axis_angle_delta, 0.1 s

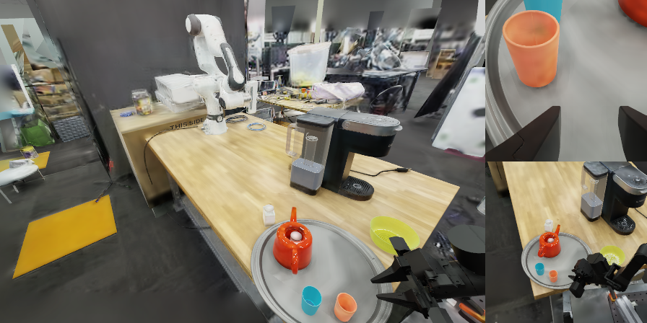R 239 292 62, 50 66 -56, 81 -58 5, 28. Camera 154 648 528, 79 -36 -50, -43 -90 -4

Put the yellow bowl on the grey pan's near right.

position: 0.9 -5.6 0.8; rotation: -0.91 0.39 -0.13 18.9; gripper: 3.6
